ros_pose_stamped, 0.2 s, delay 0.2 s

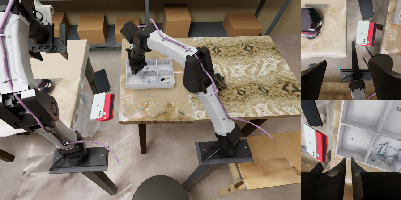R 378 74 94, 28 27 -92, 21 -95 -21, 10. L 278 348 304, 47 2 -88, 2 -100 -1, 87. Camera -240 40 777, 55 -4 -83, -6 -100 1
right_pose: {position: {x: 0.3782, y: 0.0745, z: 0.0939}, orientation: {x: -0.976, y: -0.088, z: -0.155, w: 0.124}}
right_gripper: {position: 0.0095}
left_pose: {position: {x: 0.2776, y: 0.3485, z: 0.3037}, orientation: {x: -0.970, y: -0.008, z: -0.244, w: 0.007}}
left_gripper: {position: 0.0868}

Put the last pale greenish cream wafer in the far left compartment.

right_pose: {position: {x: 0.3323, y: 0.0608, z: 0.1098}, orientation: {x: -0.988, y: 0.023, z: -0.115, w: 0.097}}
right_gripper: {position: 0.0177}
left_pose: {position: {x: 0.2777, y: 0.3486, z: 0.3040}, orientation: {x: -0.970, y: -0.008, z: -0.244, w: 0.007}}
left_gripper: {position: 0.0870}
